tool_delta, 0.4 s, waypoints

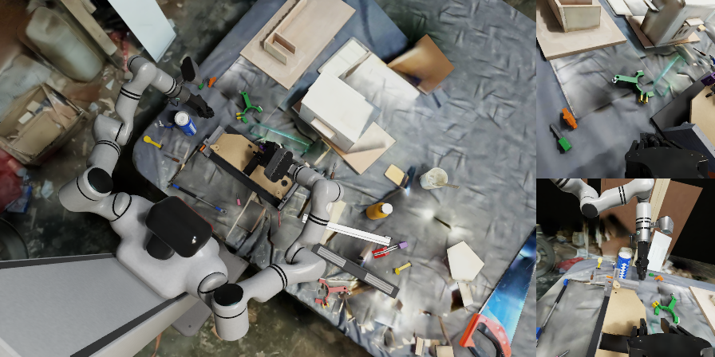R -25 1153 300, -60 60 52, 52 -21 83, 31. L -213 1242 465, 48 87 -10, 30 -27 -91, 21. Camera 1321, 0 98 17, 100 0 0

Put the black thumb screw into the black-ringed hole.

R546479491489543480499 L527581472460529487479
